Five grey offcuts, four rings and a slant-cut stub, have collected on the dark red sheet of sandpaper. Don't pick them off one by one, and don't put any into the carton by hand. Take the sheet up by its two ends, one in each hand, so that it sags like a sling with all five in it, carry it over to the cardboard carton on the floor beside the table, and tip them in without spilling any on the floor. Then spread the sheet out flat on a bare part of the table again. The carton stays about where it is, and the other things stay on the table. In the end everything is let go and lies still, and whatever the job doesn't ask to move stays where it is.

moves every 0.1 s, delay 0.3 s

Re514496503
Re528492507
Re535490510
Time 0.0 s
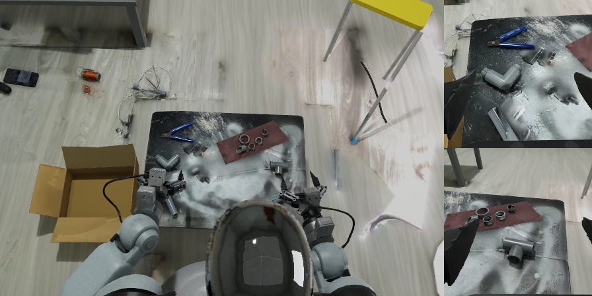C565 R563780359484527595599503515093e596754199 L460779362512556582599499486093e392743231

R497500500e534489512
R497500500e533489513
R498500500e532488515
Re537485518
Re539483521
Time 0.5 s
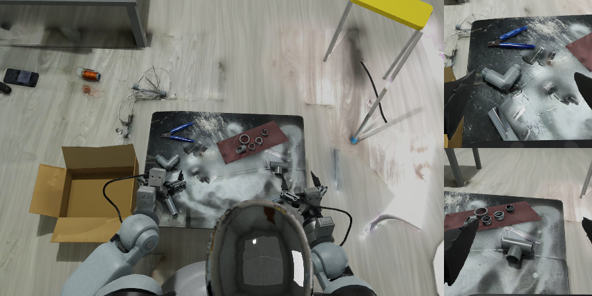C565 R563780359484527595599503515093e607751203 L460779362512556582599499486093e392743231

Re539482523
R501502499e539481525
R501502499e538480527
R501502499e537479529
R502502499e536478531
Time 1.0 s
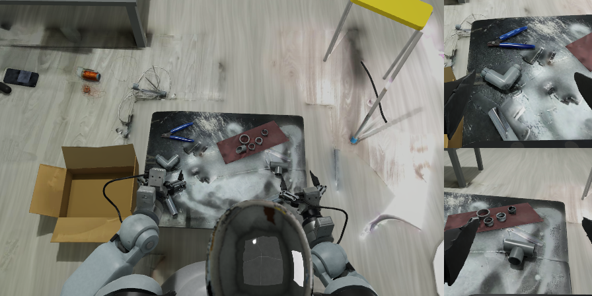C565 R562779360484526595599503516093e620746210 L460779362512556582599499486093e392743231

R503502499e534477532
R503502499e532477534
R503502499e530476535
R503502499e528476537
R504502499e526475538
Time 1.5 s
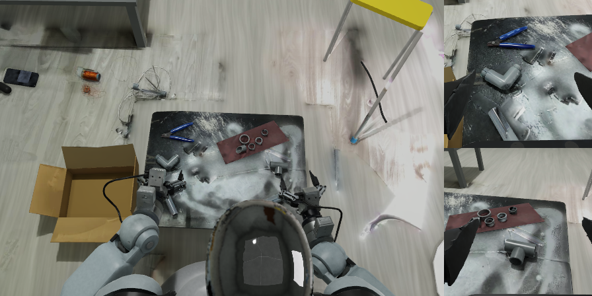C565 R562779360484526595599503516093e633737223 L460779362512556582599499486093e392743231

R504502499e524475539
R505503499e522474539
R505503499e520474540
R506503499e518473541
R507502499e515473541
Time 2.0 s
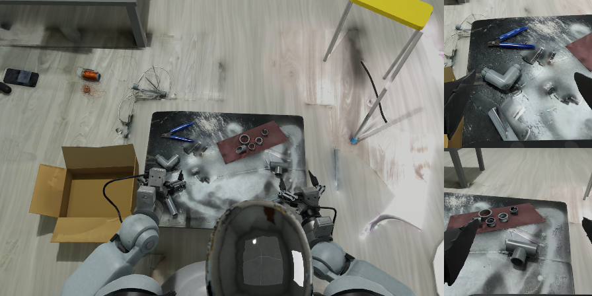C565 R561779360483526595599504517093e642730236 L460779362512556582599499486093e392743231

R508502499e513473541
R508502499e511473541
R509502499e509472544
R509502499e508469549
R509502499e506467554
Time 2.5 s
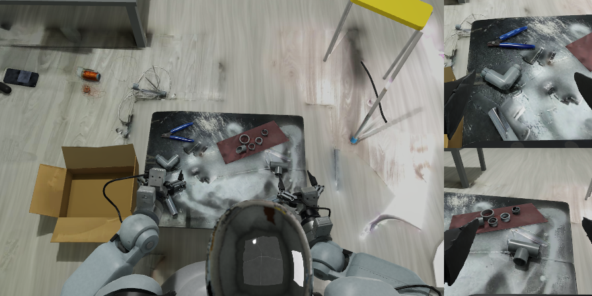C565 R560779360483526595598504517093e647723251 L460779362512556582599499486093e392743231

R512502499e504462560
R515503499499503498500e502458566
R518503499499503498500e500453572
R521504499499503497500e499453569
R523504500499504497500e499455562
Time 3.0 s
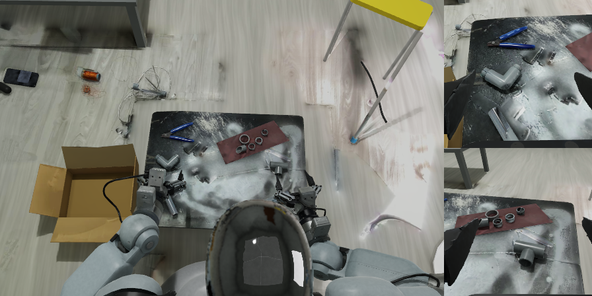C565 R557779360481526595598505519093e648720259 L460779362512556582599499486093e392743231

R526504500499504496500e499457555
R527504500499504496500e499460548
R529504500499505496500e500462541
R531505500499505496500e500465534
R531505500499505496500e501468527
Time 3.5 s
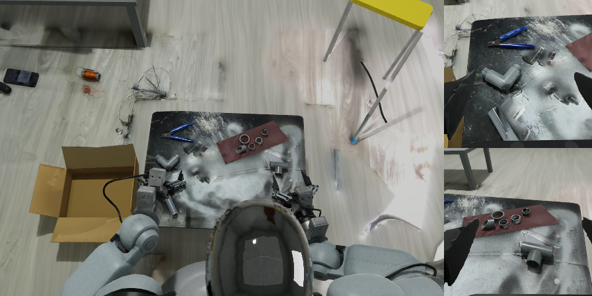C565 R555778359479525594598506520093e648716268 L460779362512556582599499486093e392743231

R525503500499504496500e500474521
R522502501499504497500
R519502500499503498500
R517502500500503498500
R517502500500503498500
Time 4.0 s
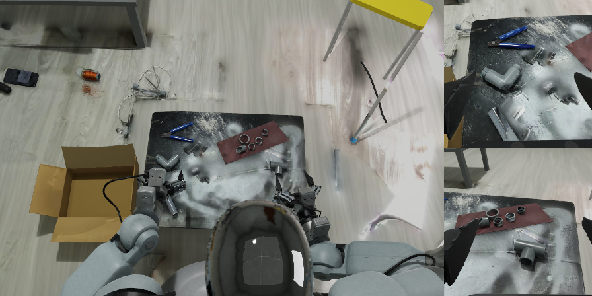C565 R558779360481526595598504518093e648711275 L460779362512556582599499486093e392743231

R517502500499504499500
R516502499499503499500
R516501499499503499500
R511502499
R507503498
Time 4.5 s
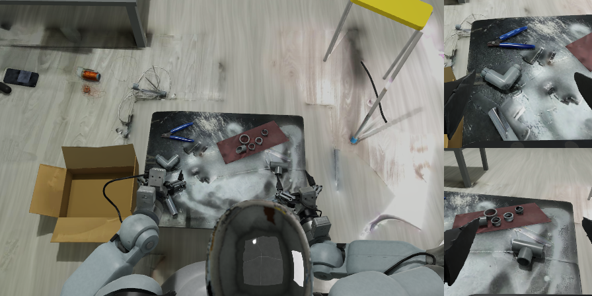C565 R560779360482526595598504517093e648710276 L460779362512556582599499486093e392743231

R504502498
R503501499
hold
hold
hold
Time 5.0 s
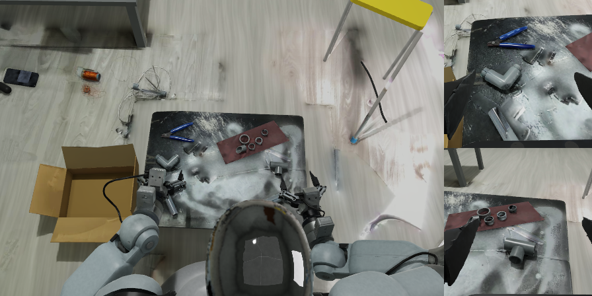C565 R562780360484527595599503516093e648708276 L460779362512556582599499486093e392743231

hold
R500502507498499499460 L505502503499499498460
R500505514496498497460 L510505506499498496460
R499506526493496496460 L518510510498496493460e506516523
R500508534490495495460 L523513512496495492460e509520530
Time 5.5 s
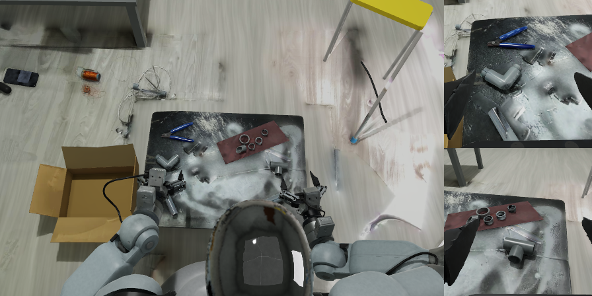C565 R563781360484529594599503516085e648707276 L460779363512556582599499487086e393745233

R501502532493496496472 L520510511497496494471
R501503532493496496483 L522511512497496494482
R501510534490495496495 L524515513496494493493e518522528
R500505533492495497500 L522513512496495494500e511513530
R501506533492495497500 L522514513496495495500
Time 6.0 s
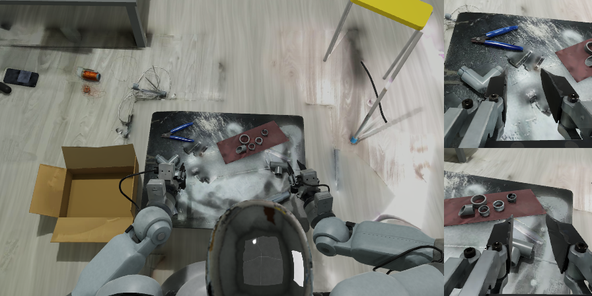C565 R562786372479546586597500523027e648703278 L470784368512559580599487495027e400755242

R500511534489494497500 L525516515496493494500
R502507532492496498500 L522515511496495495500e521516523
R503508533492496498500 L521516512496494496500e519512527
R501515532488494498500 L523517516496492497500
R502509531491496498500 L524516511496495497500
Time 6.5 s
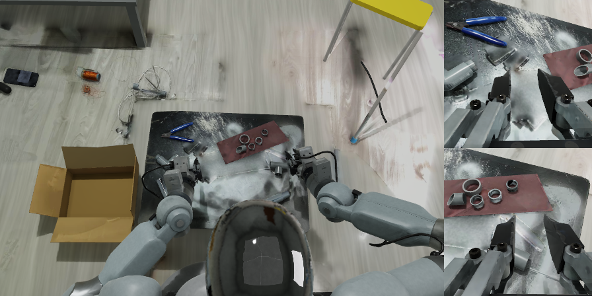C565 R562791387474562574595501532026e646701285 L482791374510563577597476507025e412766253

R504509531492496499500 L521517512496494497500
R500516530489494500500 L521519515496491498500
R504511529491496499500 L521516512497493498500e531510520
R504510527492497499500 L518516511497494499500e526506518
R502512522491496500500 L516515512497493500500
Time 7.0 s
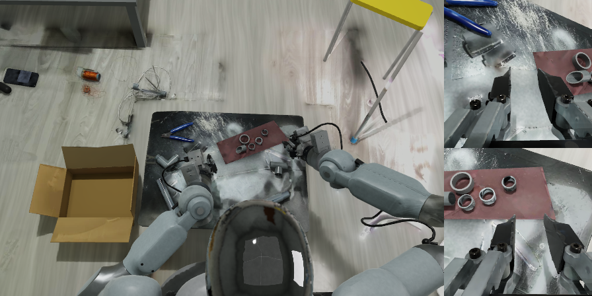C565 R561800400468577556591508542026e640700297 L494799382503568574593472522025e428773264

R502511522493496501500 L518514510497494500500
R505509519494498500500 L512512508497495500500
R505507511497499499500 L505507505498497500500
R502505509498499500500e490492513 L505506504499498501500e503498511
R501506507497498500500e488490515 L505506504499497501500e502498512
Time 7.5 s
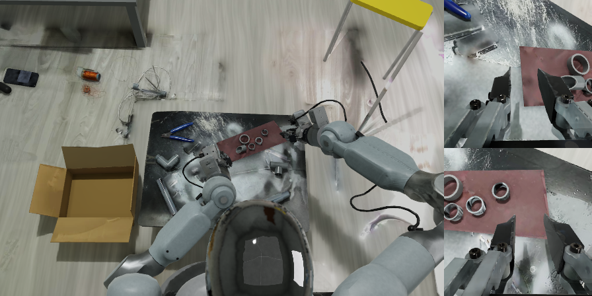C565 R561805408464583543588514546026e633700308 L501805386497571570590472532025e440776272

R502505508497498500500 L507506504
R502504507497498500500 L507506503499498500500
R502505506497499500500 L506506503
R501505507497499500500 L506505503499498500500
R501505506497498500500e487492513 L504505504499497500500e502497512
